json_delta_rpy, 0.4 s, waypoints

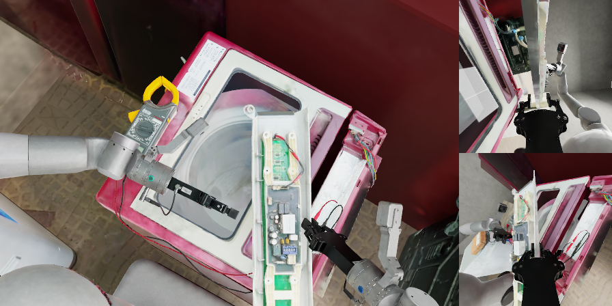R 402 -191 145, 34 80 -50, 48 -60 -63, 14. L 348 -38 141, 7 -99 -11, -17 -12 98, 41. Camera 180 -137 1134, 26 16 -95, 49 -87 -1

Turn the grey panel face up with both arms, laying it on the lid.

{"right": {"position": {"x": 0.6, "y": 0.2, "z": 0.4}, "rotation": {"roll": 0.1, "pitch": -0.1, "yaw": 0.0}, "grip": 0.00}, "left": {"position": {"x": 2.0, "y": 1.0, "z": 1.9}, "rotation": {"roll": 0.8, "pitch": -0.6, "yaw": 0.5}, "grip": 0.63}}
